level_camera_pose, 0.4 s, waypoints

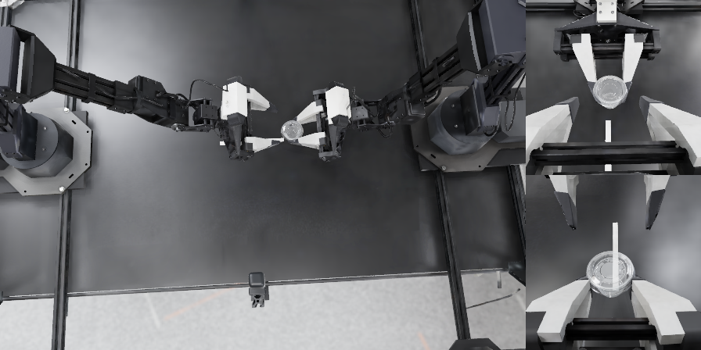R 63 918 317, -91 40 -5, -6 0 100, 32. L 14 870 315, 89 45 5, 5 1 -100, 66. Camera 971, -1 97 24, 100 1 0
R516729329409540495494500600032 L503717329589545505505501400066

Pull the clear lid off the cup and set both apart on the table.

R515730329408540495495500600031 L504718330589545506506501400066
